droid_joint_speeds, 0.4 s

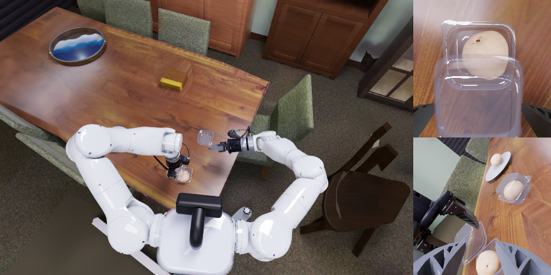R joints -4 -49 -38 -69 111 15 63, 447 -14 170, -5 96 -26, 63 -17 -76, 26. L joints -36 -55 57 -115 -61 40 -34, 346 159 102, 0 0 -100, -100 5 0, 76. Camera -101 -21 1208, 51 3 -86, 8 -100 1

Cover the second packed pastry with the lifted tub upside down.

[0.31, -0.03, -0.14, -0.24, -0.76, -0.60, -0.61, 0.69, -0.01, 0.01, 0.00, 0.00, 0.00, -0.01, -0.01, 0.15]
